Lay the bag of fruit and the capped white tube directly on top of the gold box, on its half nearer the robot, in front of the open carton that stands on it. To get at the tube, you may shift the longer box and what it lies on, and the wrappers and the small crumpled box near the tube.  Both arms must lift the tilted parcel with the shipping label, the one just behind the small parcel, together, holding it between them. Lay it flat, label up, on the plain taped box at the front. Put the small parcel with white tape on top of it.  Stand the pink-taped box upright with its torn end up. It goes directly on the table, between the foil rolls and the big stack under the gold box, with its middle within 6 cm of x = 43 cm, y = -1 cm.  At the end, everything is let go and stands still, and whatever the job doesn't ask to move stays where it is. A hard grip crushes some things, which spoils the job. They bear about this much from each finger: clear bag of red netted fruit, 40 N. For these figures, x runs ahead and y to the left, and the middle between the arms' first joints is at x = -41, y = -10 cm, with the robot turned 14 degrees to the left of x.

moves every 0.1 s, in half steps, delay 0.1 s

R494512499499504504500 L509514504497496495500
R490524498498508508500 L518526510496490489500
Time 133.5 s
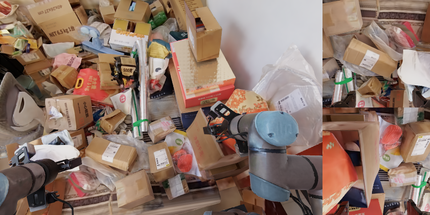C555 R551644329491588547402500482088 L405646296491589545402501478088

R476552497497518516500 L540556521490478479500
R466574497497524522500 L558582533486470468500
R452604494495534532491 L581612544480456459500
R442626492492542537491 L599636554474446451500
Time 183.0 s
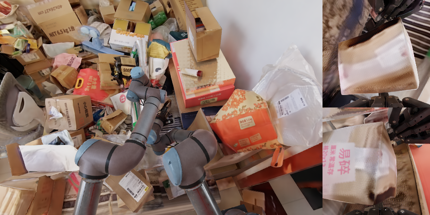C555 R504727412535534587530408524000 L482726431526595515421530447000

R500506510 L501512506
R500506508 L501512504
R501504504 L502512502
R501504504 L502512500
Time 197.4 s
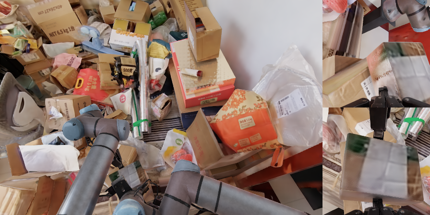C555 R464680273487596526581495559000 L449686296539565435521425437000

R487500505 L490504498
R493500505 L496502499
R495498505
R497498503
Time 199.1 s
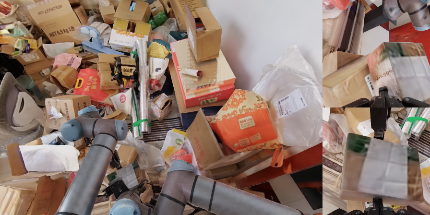C555 R462682273486596526581496559000 L447689296539565435521425437000

R499508506 L500510500
R499506506 L500508498
R499506504 L500508498
R499506504 L500510498
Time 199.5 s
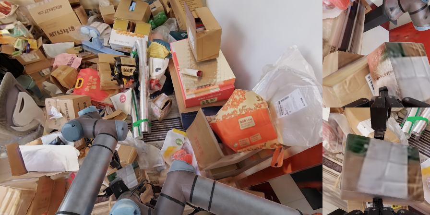C555 R462683273486596526581496559000 L447689296539565435521425437000

R499506504 L500510498
R499508504 L500510498
R500500500 L500500500
L500500500
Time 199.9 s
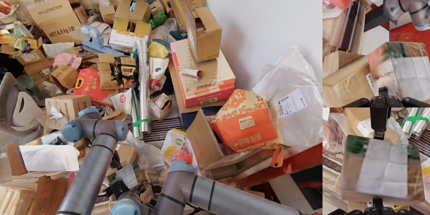C555 R462684273486596526581496559000 L446690296539565435521425437000

R500498498 L500498502
R502498498 L497498503
R503496497 L497500505
R505496497 L495500505
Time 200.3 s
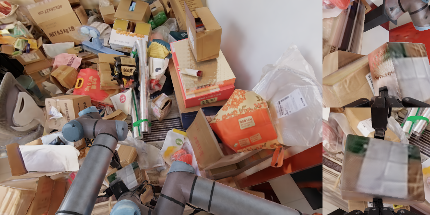C555 R462684272486596526581496559000 L446690296539565435521425438000

R505496497 L495502505
R505496497 L497502505
R503496497 L497502503
L497502503
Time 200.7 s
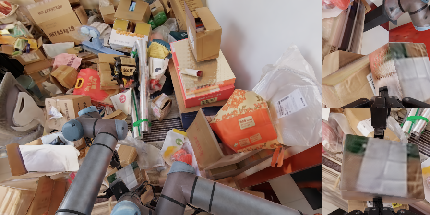C555 R462683272486596526581496559000 L446690296539565434521424438000

hold
hold
R506492491 L494496511
R512486482 L488490520
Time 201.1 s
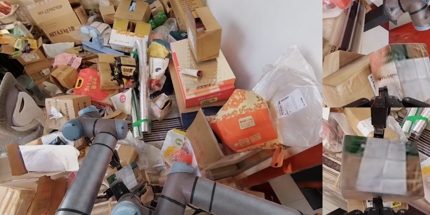C555 R463683272487596526581496559000 L446690296539565434521424438000

R515460477 L484462525
R518436473 L482436529
R518414471 L482416529
R518400471 L482402527
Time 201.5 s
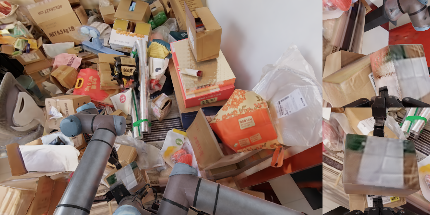C555 R464678269487596526581495559000 L444685300539565434521424438000

R515410477 L485410521
R514422481 L488422518
R509448488 L492446510
R506468493 L496468507
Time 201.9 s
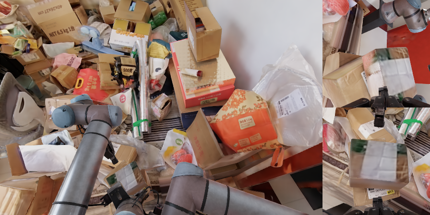C555 R466669266487596526581495559000 L442676302539565434521424438000

R503482497 L497482503
R502490498 L500492502
R500494500 L500496500
hold
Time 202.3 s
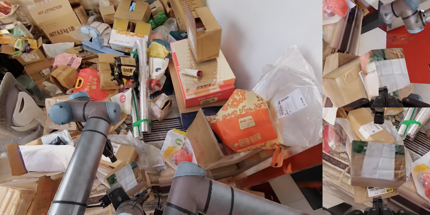C555 R467665265487596526581495559000 L442673303539565434521424438000

hold
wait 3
R511512506498504500500 L498498500
R522522513498506500500 L498496500
R545546528498514502500 L494492499
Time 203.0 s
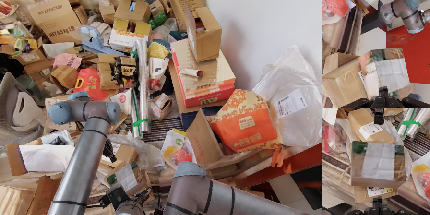C555 R467665266487596526581496558000 L442673303539564434521424438000

R565564541496522501500 L490486500
R590590558496532501514 L484482501502500500518
R610610571494538501509 L482478500502500500518
R622624579494544501525 L477476501502500500534
